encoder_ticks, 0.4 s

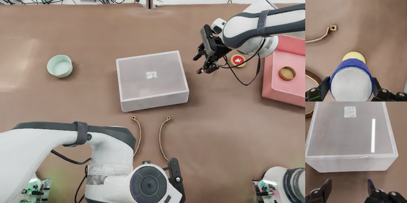R joints -19 22 44 -127 26 149 -98, 494 -209 123, -8 49 -87, 99 17 0, 64. L joints -71 12 -19 -131 4 141 -12, 1 1 127, 0 0 -100, -99 -14 0, 73. Camera 19 -15 867, 37 1 -93, 0 -100 0
1833,2303,2547,601,2340,3745,932,64,1241,2180,1827,561,2099,3655,1912,73

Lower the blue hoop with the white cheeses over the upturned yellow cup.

1833,2303,2547,601,2340,3745,932,65,1241,2211,1830,559,2116,3686,1901,72
